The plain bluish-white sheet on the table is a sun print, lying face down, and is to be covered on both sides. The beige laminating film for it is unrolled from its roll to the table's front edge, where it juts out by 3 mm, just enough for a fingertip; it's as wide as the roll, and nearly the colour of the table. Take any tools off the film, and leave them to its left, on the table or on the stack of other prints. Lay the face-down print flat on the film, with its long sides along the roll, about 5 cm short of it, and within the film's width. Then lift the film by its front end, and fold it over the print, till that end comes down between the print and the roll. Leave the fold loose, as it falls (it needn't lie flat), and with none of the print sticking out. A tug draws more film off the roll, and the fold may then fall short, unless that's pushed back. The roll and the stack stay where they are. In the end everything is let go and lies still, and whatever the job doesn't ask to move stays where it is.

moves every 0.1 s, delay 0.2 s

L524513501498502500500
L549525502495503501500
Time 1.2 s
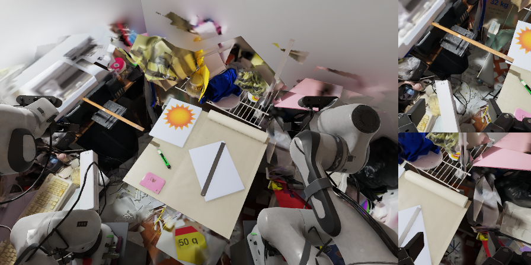C558 R600681368501587549600499499088e583638217 L377682365500587550600501499088e396638215

L572536504493505501492
L585541506493505500492
L587543507493506500490
L586543508492505499500
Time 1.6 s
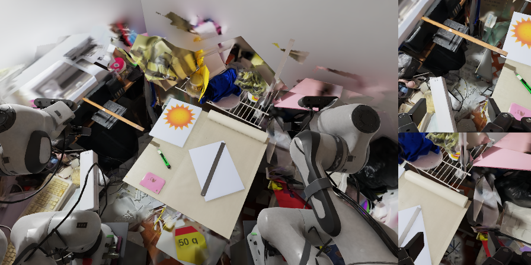C558 R600681368501587549600499499088e583638217 L389689365499589545600503495083e395637215

L586543508492505499492
L587543509491505499500
L588544510491505499493
L590544510490505499500
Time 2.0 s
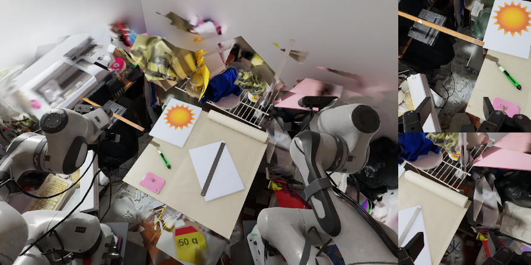C558 R600681368501587549600499499088e583638217 L413701365500592539599505489073e392630222

L591543511490505499493
L593543511489505498495
L595544511489505498492
L596545511488505498500
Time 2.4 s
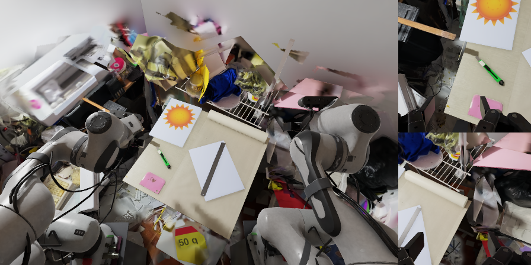C558 R600681368501587549600499499088e583638217 L435714366500594533598506482065e394620237

L596545511488505498493
L594545513489505499500
L592545515490504499492
L593546515489504499500
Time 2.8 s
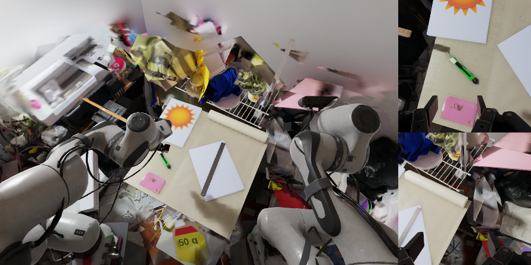C558 R600681368501587549600499499088e583638217 L461726365501597524597505476057e401612260

L594546515489504498493
L596547515488504497500
L595548514487503498492
L594549512487503499500
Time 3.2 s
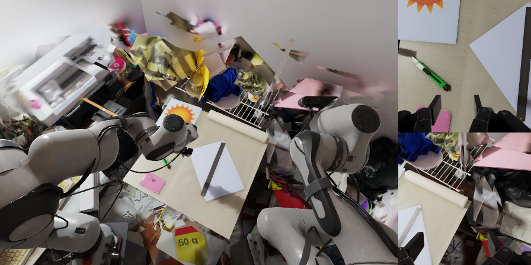C558 R600681368501587549600499499088e583638217 L485738367500598518595505469049e408612288

L592549510488504501493
L590549511489504502500
L580544511492503502500
L572539512494501502500
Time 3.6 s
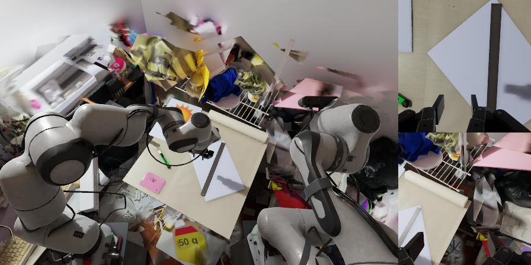C558 R600681368501587549600499499088e583638217 L509750368503600507593500463040e416624316

L549527512497500502500
L530515512
L515505511
L507499510
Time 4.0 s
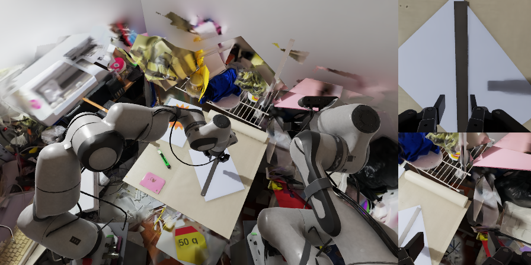C558 R600681368501587549600499499088e583638217 L528761368502600500592498461039e428639328

L503497509
L503497506
L503499504
L503501502
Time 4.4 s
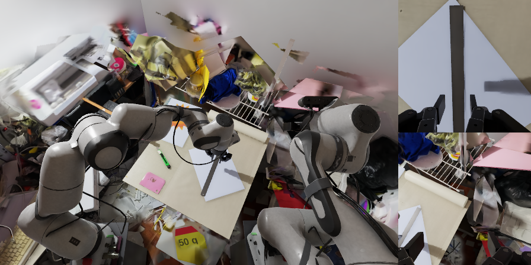C558 R600681368501587549600499499088e583638217 L530762370502600499592498461039e430642330

L502502500
L500502500
hold
hold
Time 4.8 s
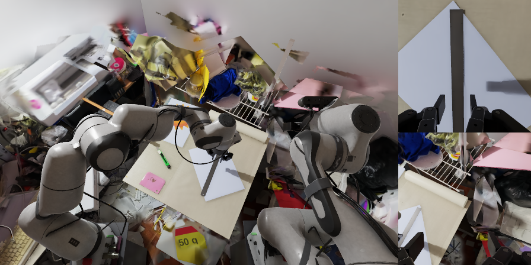C558 R600681368501587549600499499088e583638217 L531762370501600501592500461039e431642329

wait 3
L496517493
L492535487
L491544486
L494545486
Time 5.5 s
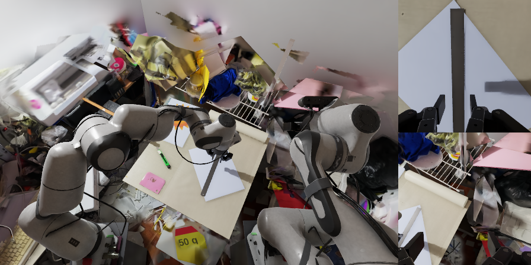C558 R600681368501587549600499499088e583638217 L530763370500600501592500462039e431643330

L498534490
L500521495
L502510498
L502503499
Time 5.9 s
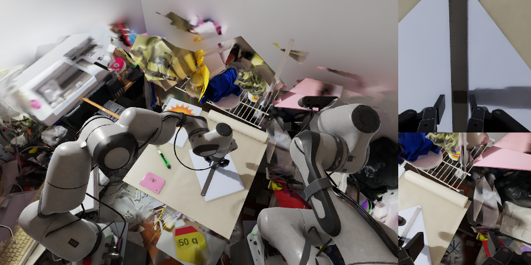C558 R600681368501587549600499499088e583638217 L527775367499600499592501462039e433646331

L502500499
L502500499
L502500499
L502500499
hold
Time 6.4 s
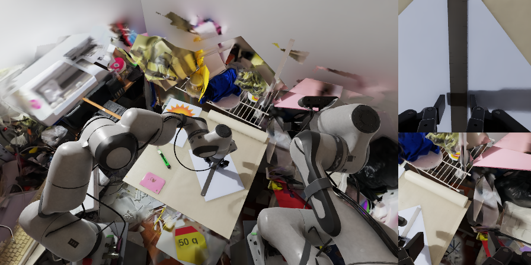C558 R600681368501587549600499499088e583638217 L528777367499600499592500462039e433647332

L499500498
L498499498
L497498499
L497497500
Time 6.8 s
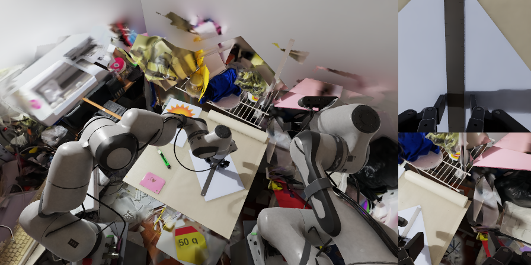C558 R600681368501587549600499499088e583638217 L528777367501600500592499462039e434647332

L498497501
L498497501
L499498500
hold
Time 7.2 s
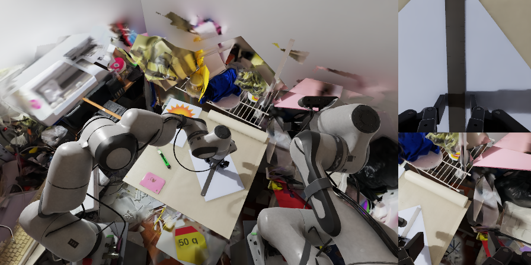C558 R600681368501587549600499499088e583638217 L528777367501600500592499462039e434647332

hold
hold
hold
hold
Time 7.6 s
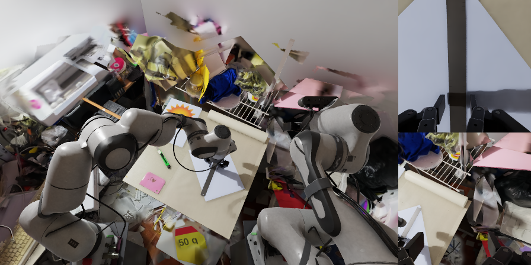C558 R600681368501587549600499499088e583638217 L528777367501600501592500462039e433646331

L500501500
L500504500
L500506500
L501508500
L502510500
L503510499
L504510499
L505510500
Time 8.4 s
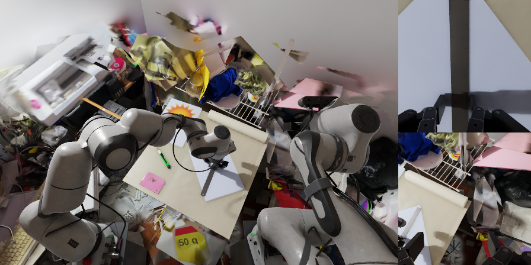C558 R600681368501587549600499499088e583638217 L527778367500600501592500462039e433647331

L505509500
L505509500
L505508501500499499493
L505508501500499499493
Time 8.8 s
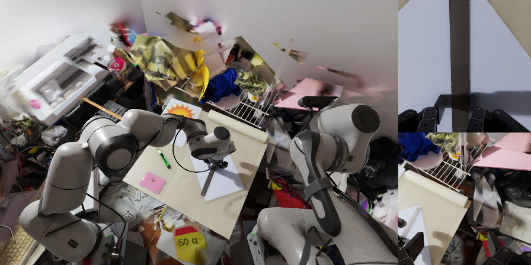C558 R600681368501587549600499499088e583638217 L526779366500600501592500462039e434647331

L505509500499500499488
L503509501499500500494
L503509501499500500487
L502509501499500500492
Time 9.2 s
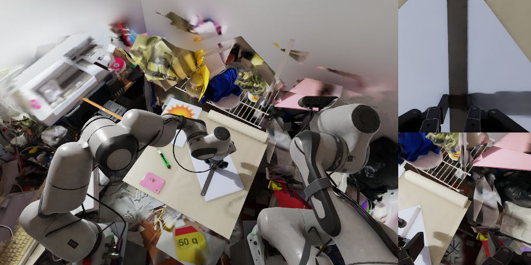C558 R600681368501587549600499499088e583638217 L527778366501600501593500462028e434647331

L502509501499500500474
L502508501499500500475
L502508501499500500475
L502508501
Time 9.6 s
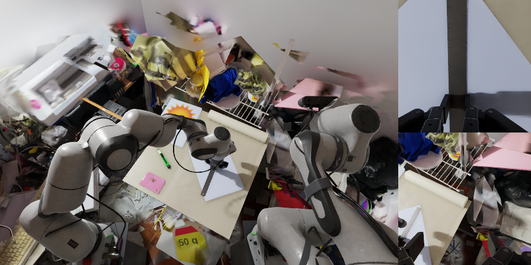C558 R600681368501587549600499499088e583638217 L527778366501600501593500462025e434647331

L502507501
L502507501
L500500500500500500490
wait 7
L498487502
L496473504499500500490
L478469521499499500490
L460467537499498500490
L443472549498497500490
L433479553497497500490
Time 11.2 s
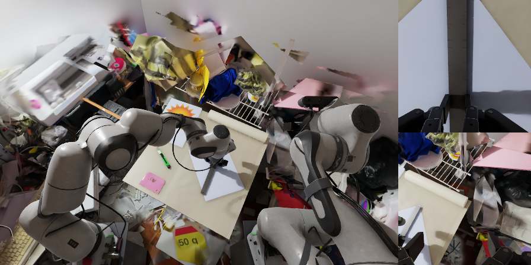C558 R600681368501587549600499499088e583638217 L526776370501600503593500463024e432646331

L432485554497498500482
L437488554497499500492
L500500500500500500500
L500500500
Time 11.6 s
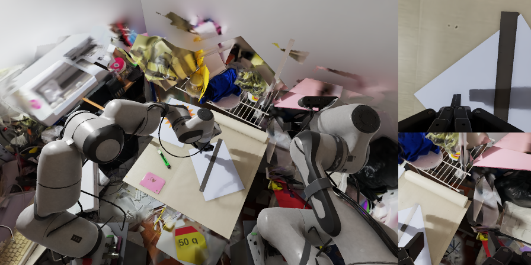C558 R600681368501587549600499499088e583638217 L508772390501600503595500468000e424643334

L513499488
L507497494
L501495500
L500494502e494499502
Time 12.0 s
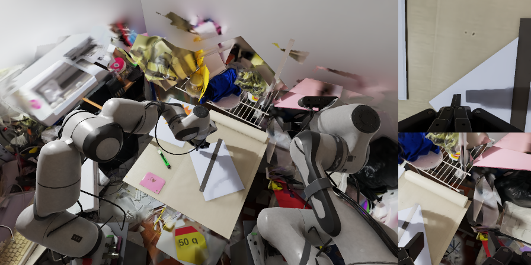C558 R600681368501587549600499499088e583638217 L505774392500600503594501467000e423643335

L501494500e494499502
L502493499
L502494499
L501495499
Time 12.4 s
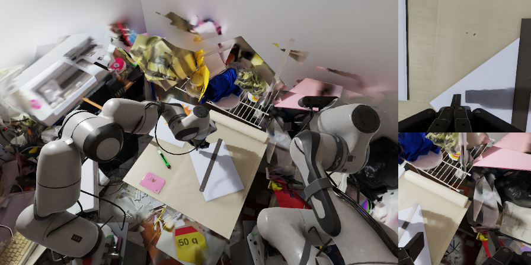C558 R600681368501587549600499499088e583638217 L505774392500600503594501467000e423643335

L500497499
L499498499
L498499499
L498500499
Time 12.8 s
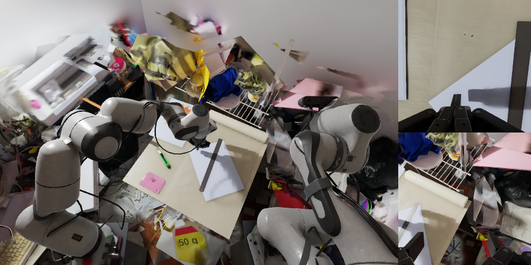C558 R600681368501587549600499499088e583638217 L506773392501600503595500468000e422643335

L498500499
L498500499
L507499489499500501538
L516498480499500501538
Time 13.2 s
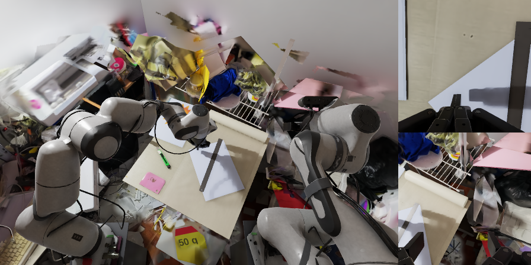C558 R600681368501587549600499499088e583638217 L506772392502600503594499467000e421642335

L525496473499500501535
L530496469499501502526
L532496468499501502517
L532495470500501502508
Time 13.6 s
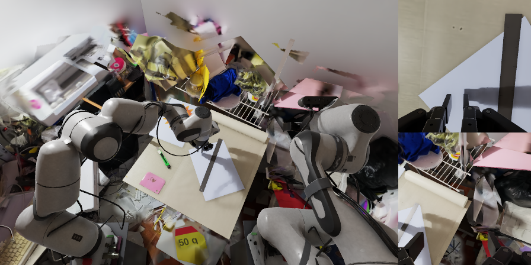C558 R600681368501587549600499499088e583638217 L510772387502600502594499467025e423642335

L532495472
L532494474500501502500
L525505482
L518515490
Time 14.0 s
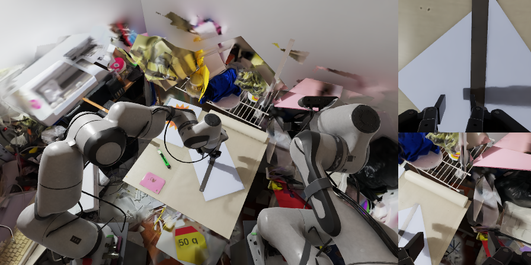C558 R600681368501587549600499499088e583638217 L519771376501600501594499465038e427642332

L511521499
L507524504
L507520508
L508516508
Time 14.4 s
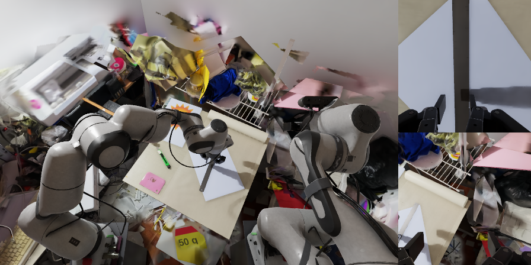C558 R600681368501587549600499499088e583638217 L523773370499600500593501464038e430643331

L510510508
L510507507
L511505506
L510505506
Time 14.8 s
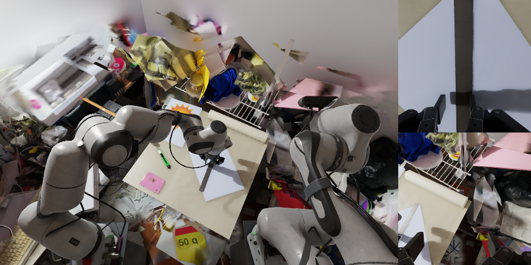C558 R600681368501587549600499499088e583638217 L522776371498600499593501464038e431646332

L510505506
L510505506
L509505505
L507504503
L504503502
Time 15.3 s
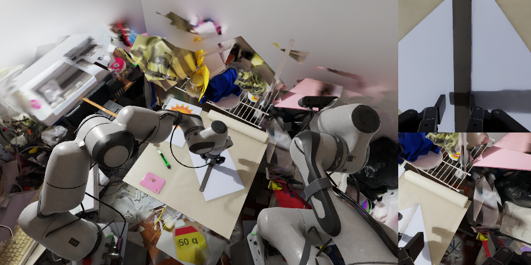C558 R600681368501587549600499499088e583638217 L523776372499600500593501465038e431646332

L501501501
hold
hold
L499498500
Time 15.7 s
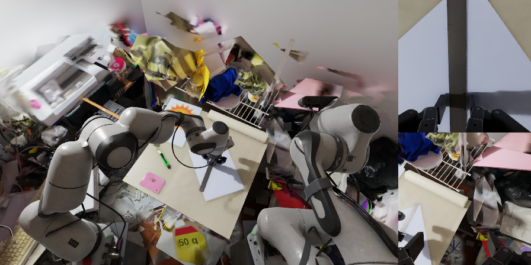C558 R600681368501587549600499499088e583638217 L525778372499600501594501465038e433648332

L499499499
L499499499
L499499499
L499499499
L499499499
L499499499
L499499499
L498499499
L498499499
L499499499
L499499499
L498499499
L498500499
L498502499
L499505499
L499507499
L499508499
L500508500
L500509501
L501510502
